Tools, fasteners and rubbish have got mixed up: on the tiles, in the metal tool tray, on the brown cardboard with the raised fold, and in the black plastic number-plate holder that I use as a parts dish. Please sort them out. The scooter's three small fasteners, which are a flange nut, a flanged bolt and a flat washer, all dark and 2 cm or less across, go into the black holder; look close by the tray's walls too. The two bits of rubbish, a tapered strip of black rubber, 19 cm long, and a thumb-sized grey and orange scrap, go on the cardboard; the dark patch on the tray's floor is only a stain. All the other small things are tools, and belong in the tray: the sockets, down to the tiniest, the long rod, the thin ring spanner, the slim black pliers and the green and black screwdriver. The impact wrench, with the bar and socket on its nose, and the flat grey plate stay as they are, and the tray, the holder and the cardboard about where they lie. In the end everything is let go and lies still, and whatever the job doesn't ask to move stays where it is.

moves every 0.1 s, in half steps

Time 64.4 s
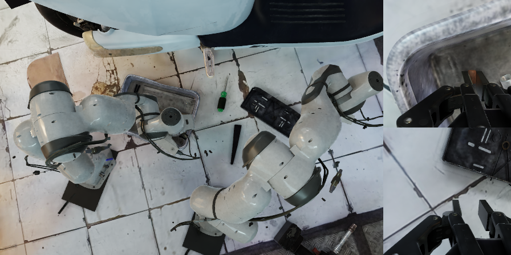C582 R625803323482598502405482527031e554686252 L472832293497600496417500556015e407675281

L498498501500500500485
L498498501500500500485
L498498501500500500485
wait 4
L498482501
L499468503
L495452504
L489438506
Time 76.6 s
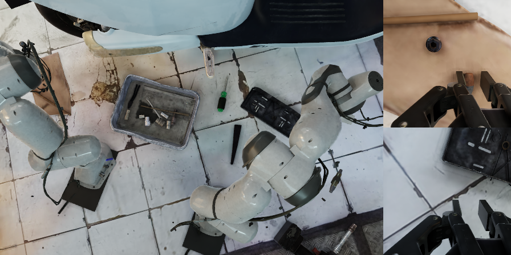C582 R625803323482598502405482527031e554686252 L300831363497600499417498556029e360682308

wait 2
L498480501
L500460500
L504442488
L511432475
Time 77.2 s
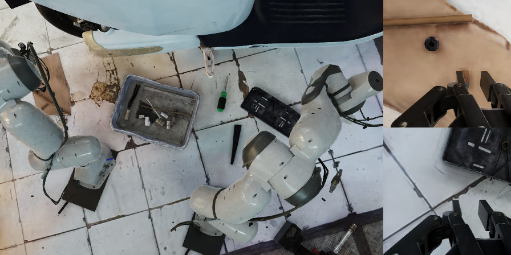C582 R625803323482598502405482527031e554686252 L299826363496600499417497556029e361681305

L518444454500500494500
L522460442502500493500
L522474442502500493500
L520484447503500495509
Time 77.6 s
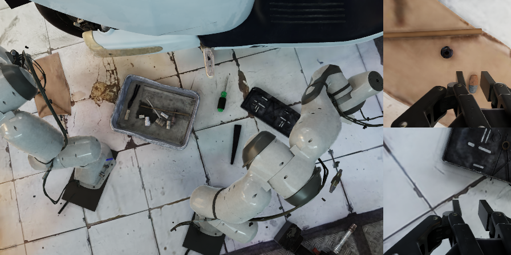C582 R625803323482598502405482527031e554686252 L301821355498600499417499555030e362676296

L517490458501502496509
L512492466501502497507
L506492475
L501494478
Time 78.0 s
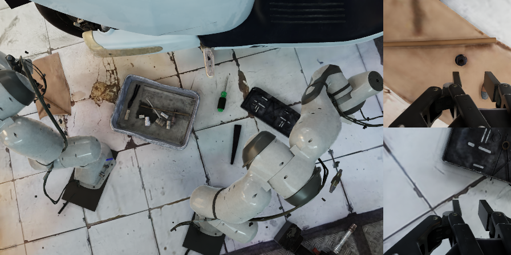C582 R625803323482598502405482527031e554686252 L303820350500600498417501555038e363674292

L500494481
L499494484
L497494484
L495494491
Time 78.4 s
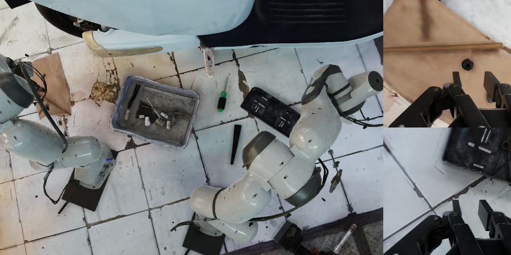C582 R625803323482598502405482527031e554686252 L305820347500600498417501556038e363673289

L492494496
L492494501
L491494503
L491496503
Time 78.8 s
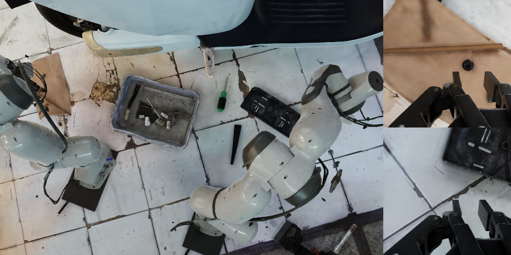C582 R625803323482598502405482527031e554686252 L305820347500600499417501556038e363673288

L492496501
L496498499
hold
hold
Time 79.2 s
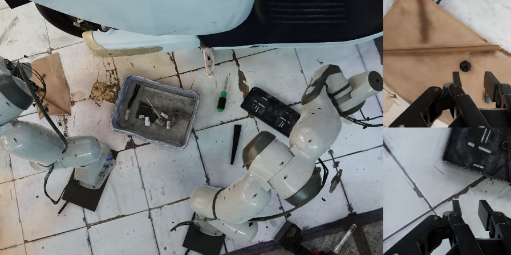C582 R625803323482598502405482527031e554686252 L303819347499600499417500556038e363673288

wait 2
L501520502
L500540500
L500554500
L498566501
L496564501
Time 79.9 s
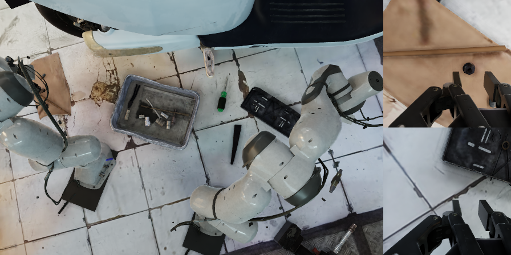C582 R625803323482598502405482527031e554686252 L304824346499600500417499556038e362674291

L494558502
L493550504
L491542505
L490532508
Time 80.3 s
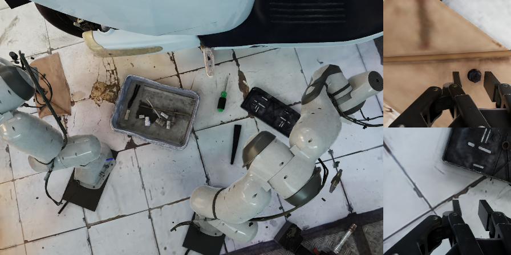C582 R625803323482598502405482527031e554686252 L305829345499600500417499556038e361676296

L488524508
L489518510
L489514510
L491514510
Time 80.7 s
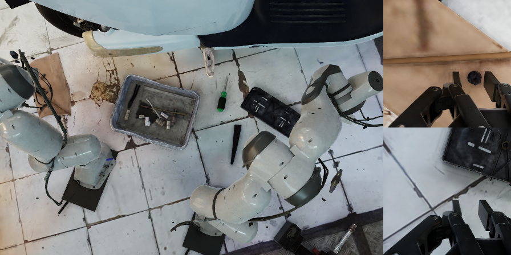C582 R625803323482598502405482527031e554686252 L305830345499600500417499556038e360677298

L491514510
L492514509499500498462
L496512506499500498462
L497508503499500498465
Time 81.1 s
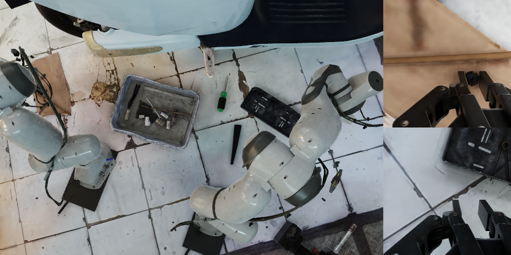C582 R625803323482598502405482527031e554686252 L304832347500600500417500556022e360678300

L500502500499500498475
L501500497499500498481
L503500497499500498482
L503502497499500498483
L503502497
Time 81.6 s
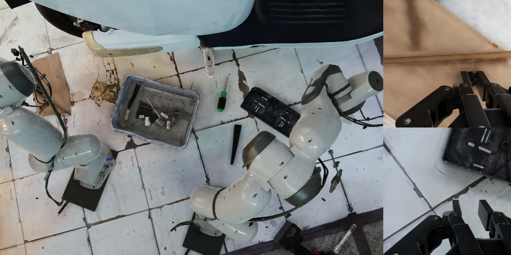C582 R625803323482598502405482527031e554686252 L303832347500600500417499556017e360678300

L503502497
L503502497
L503502497
L503486497
L503470497
L511454494
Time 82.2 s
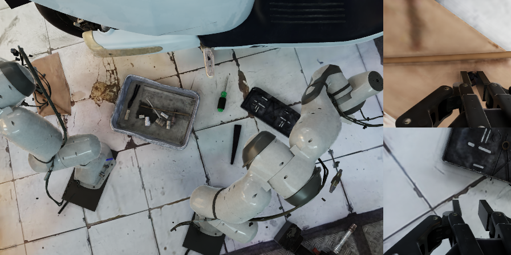C582 R625803323482598502405482527031e554686252 L303831347501600499418501557017e360678299

L518436496
L542422499502500499490
L567416498
L564432495
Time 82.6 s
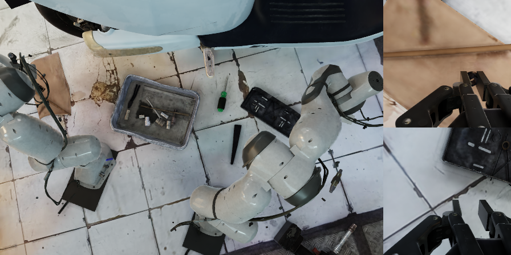C582 R625803323482598502405482527031e554686252 L306825347501600497419503558017e362675294

L551450493
L531466492
L518476492
L512480498
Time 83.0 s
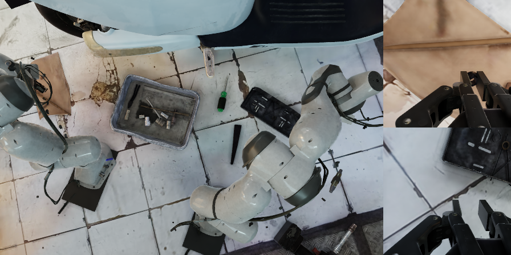C582 R625803323482598502405482527031e554686252 L311821345502600498418503557017e364672287

L506482504
L502488506
L497494505
L497500503
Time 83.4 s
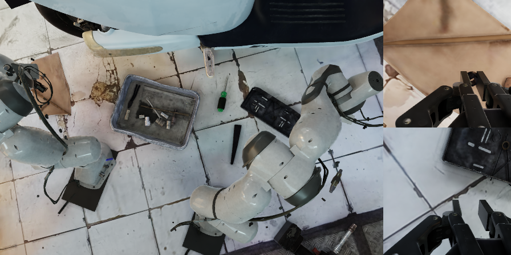C582 R625803323482598502405482527031e554686252 L312819346502600500418501557017e364671284

L495502504
L496504501
L496504501
L496504501
L496504501
L494504502
L496504501
L496504501
L494504502
L526500502501504497490
L556494504503506495490
L560492503503506495490
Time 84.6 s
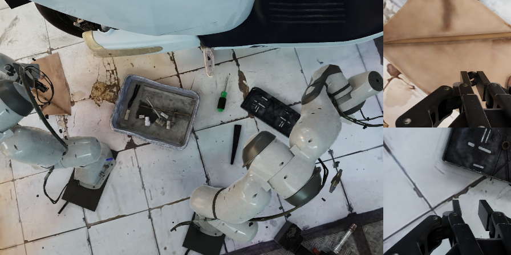C582 R625803323482598502405482527031e554686252 L314820346502600499419502558017e365671284

L581488502504506494490
L593480500506504494490
L605476498508504491490
L613472496509504490490
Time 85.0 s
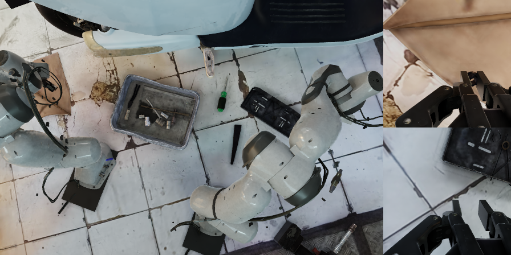C582 R625803323482598502405482527031e554686252 L326820347505600499420504560017e367670280

L616472494509504490490
L614472493509504490490
L614472493509504490490
L614472493509504490490
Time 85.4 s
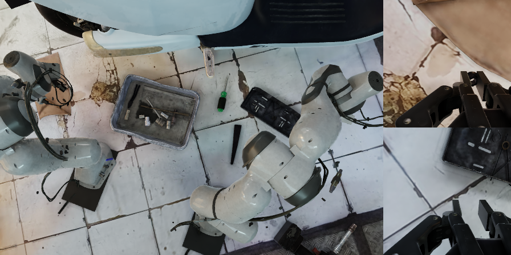C582 R625803323482598502405482527031e554686252 L339818347508600501422505563017e369669274

L612474494509504489490
L614474495509504489490
L614476495509504489490
L616476494509502489490
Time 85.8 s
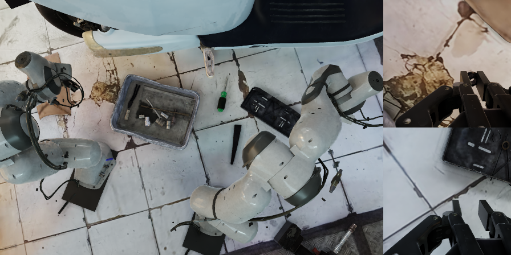C582 R625803323482598502405482527031e554686252 L355816347511599503425507566017e371668267

L616476492511502488490
L614476493511502488490
L614476493511502488490
L585480494509500490490
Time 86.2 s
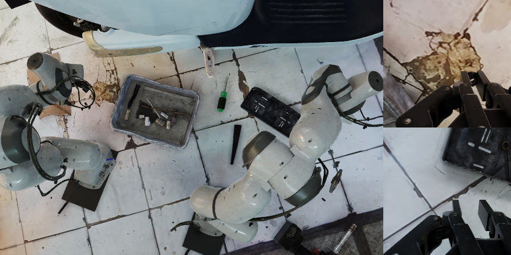C582 R625803323482598502405482527031e554686252 L370814347516599505427508568017e371668262

L585480494508500491490
L589482493508502491490
L601482493509502490490
L584484493508500493490
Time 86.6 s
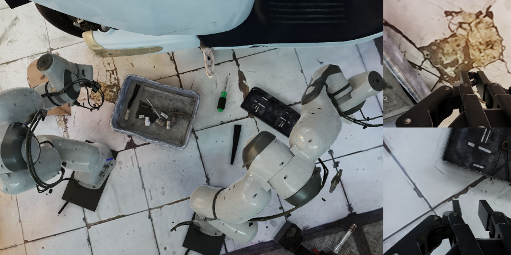C582 R625803323482598502405482527031e554686252 L382813347518598506429509570017e371668260

L586484492508500493490
L588484491509500490490
L599482492509502490490
L581484489508502491490
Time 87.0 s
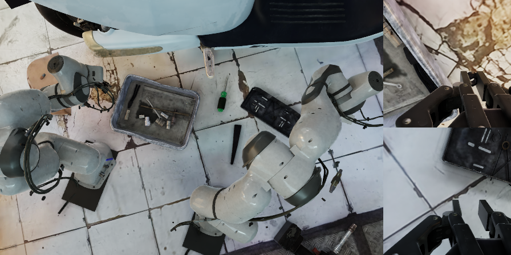C582 R625803323482598502405482527031e554686252 L393812346521598508431509571017e371668259

L583484489508502491490
L585486490508500491490
L597486488509502490490
L580488488508500491490
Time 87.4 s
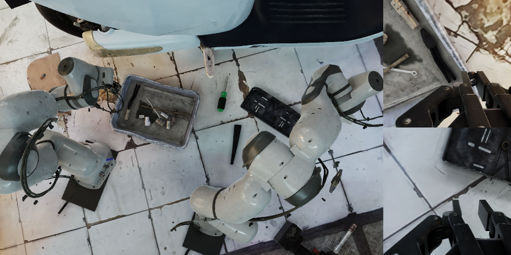C582 R625803323482598502405482527031e554686252 L407811346524597510433509574017e371668260

L580490488506500494490e509500495
L583490489506500494490e513498502
L594492489506502494490
L575494491504502494490
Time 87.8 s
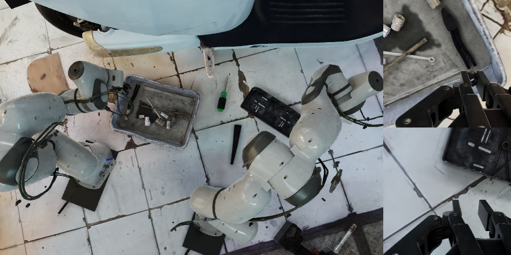C582 R625803323482598502405482527031e554686252 L417809344527596512435509575017e372668260

L578498495504502494490
L582498498504500494490
L594498498506502494490
L575500498505502496490
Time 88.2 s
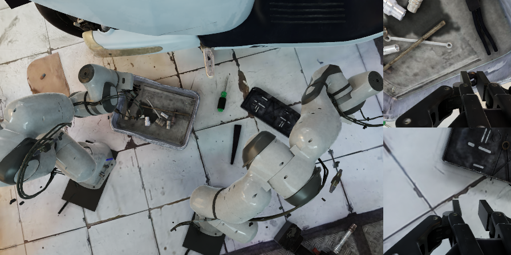C582 R625803323482598502405482527031e554686252 L430809342530594513437509577016e374668263

L577502497
L581502496505502496486
L594500496505502496486
L602500491505502496486
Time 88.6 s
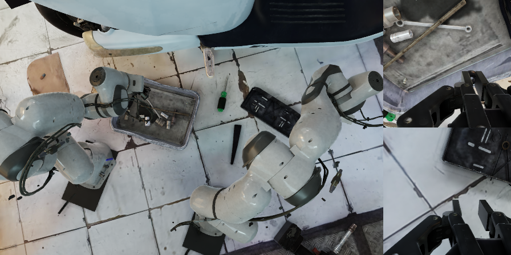C582 R625803323482598502405482527031e554686252 L442808341532594515439509578014e379668267

L602502491505504496490
L601504491505502496490
L602504491505502496490
L602506491506502498490
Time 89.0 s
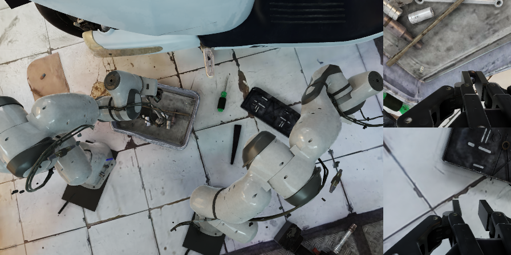C582 R625803323482598502405482527031e554686252 L456808338534593516441508581014e386668270

L604506490506502498490
L576506493
L575508491504500499490
L577506491
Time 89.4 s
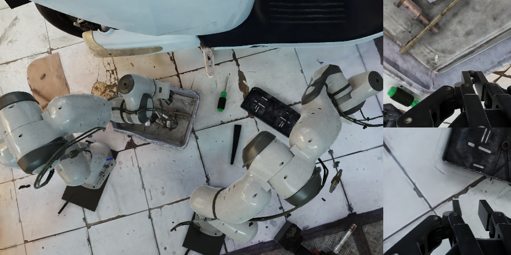C582 R625803323482598502405482527031e554686252 L469808336535592517443507582014e393670273

L591504488504500499490
L573504490
L576506489504500499490
L581506489504502499490
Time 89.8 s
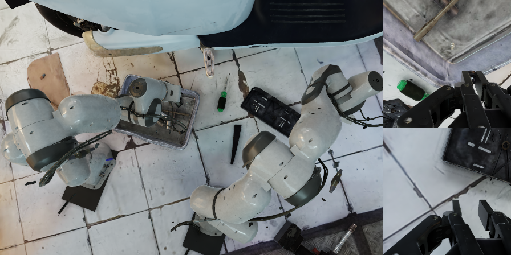C582 R625803323482598502405482527031e554686252 L478808334536592518444506583014e397671275

L592506486
L573506490
L574506494502500499490
L578506495504500501490
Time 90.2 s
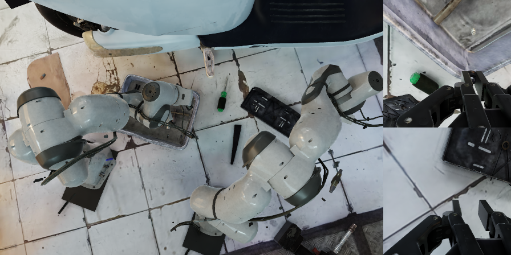C582 R625803323482598502405482527031e554686252 L491809331536591518446505584014e404673276

L590504493504502501490
L576506493
L577508491
L582510491501502502490
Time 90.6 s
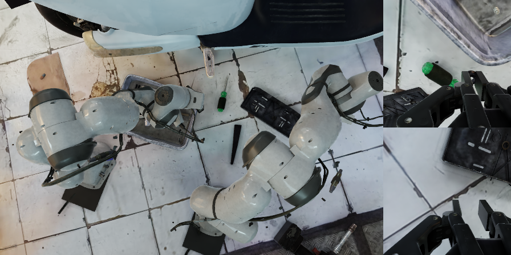C582 R625803323482598502405482527031e554686252 L503809329537591519448503585014e410675276

L592508490
L574506494
L578508495499502504490
L580510494500502506490
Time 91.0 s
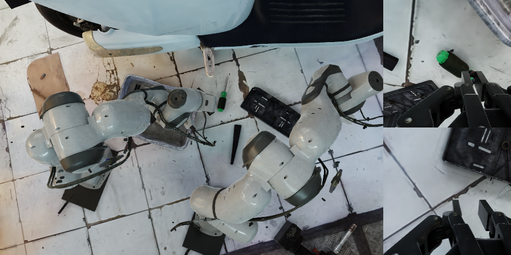C582 R625803323482598502405482527031e554686252 L514809327537591519450502586014e417678274

L590510493500502506490
L575508496
L578512495499502504490
L583514495500502506490
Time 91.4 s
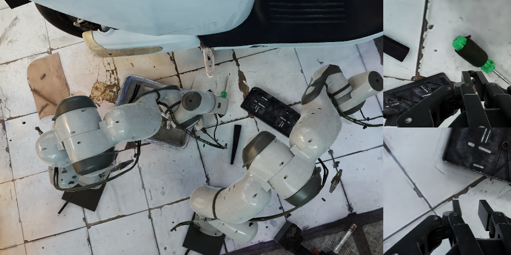C582 R625803323482598502405482527031e554686252 L526809324536591519451501587014e423682272

L593514494500502506490
L577512497500502506490e546536505
L582514498500502506490e549540507
L584516499498502507490
